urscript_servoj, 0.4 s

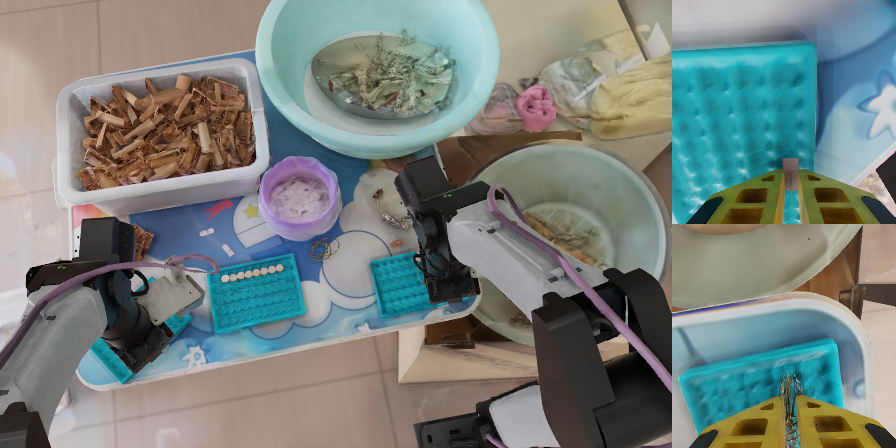R joints 11 87 45 -50 10 105, 223 -217 30, 0 -17 -98, -100 7 -1, 5. L joints -5 85 42 -49 0 50, 212 214 26, -1 0 -100, -82 -58 1, 6. Camera -1 -12 857, 38 -7 -92, -18 -98 0
servoj([0.1888, 1.5227, 0.7913, -0.8757, 0.1719, 1.8345]) # right
rq_move(240) # right
servoj([-0.0869, 1.4753, 0.7386, -0.8494, 0.0008, 0.8741]) # left
rq_move(238) # left

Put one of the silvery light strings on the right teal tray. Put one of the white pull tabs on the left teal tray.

servoj([0.1829, 1.5277, 0.7755, -0.8603, 0.1630, 1.8257]) # right
rq_move(255) # right
servoj([-0.0765, 1.4633, 0.7245, -0.8318, 0.0016, 0.8598]) # left
rq_move(247) # left
